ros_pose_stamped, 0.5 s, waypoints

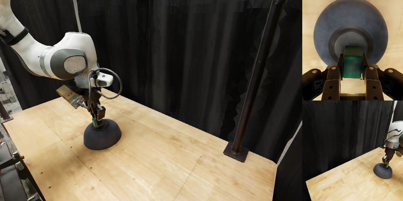R 499 38 97, -2 -1 -100, 2 -100 1, 28. Camera 296 -504 489, 61 63 -49, 71 -70 -2
pose: {position: {x: 0.4989, y: 0.0383, z: 0.0966}, orientation: {x: 1.000, y: 0.008, z: -0.009, w: 0.004}}
gripper: {position: 0.0284}

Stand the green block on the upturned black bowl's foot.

pose: {position: {x: 0.5093, y: 0.0440, z: 0.0908}, orientation: {x: 1.000, y: 0.008, z: 0.003, w: -0.001}}
gripper: {position: 0.0000}
